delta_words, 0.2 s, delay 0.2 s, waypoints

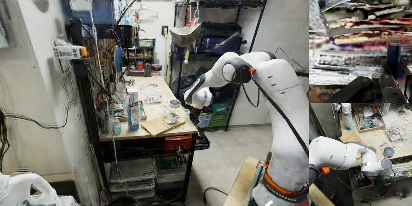R 300 677 976, -13 99 -5, 16 -3 -99, 13. Camera 560, 0 44 90, 100 -1 0

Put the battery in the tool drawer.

R left 9 down 27 away 14 tipaway 1 cw 1 tipleft 2 close 13
